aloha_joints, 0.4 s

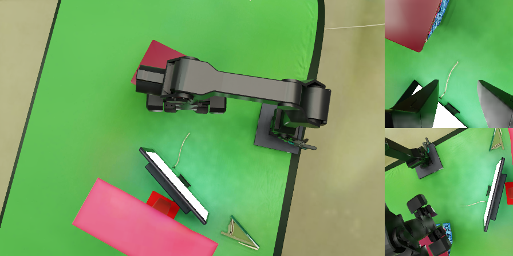R joints 2 95 91 -84 -4 82, 295 25 196, 1 8 -100, -98 -18 -3, 34. Camera 253 146 1005, 2 -9 -100, -98 -21 0
[0.041, 1.660, 1.580, -1.474, -0.073, 1.429, 0.40]

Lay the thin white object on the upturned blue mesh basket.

[0.124, 1.650, 1.516, -1.436, -0.047, 1.714, 0.39]
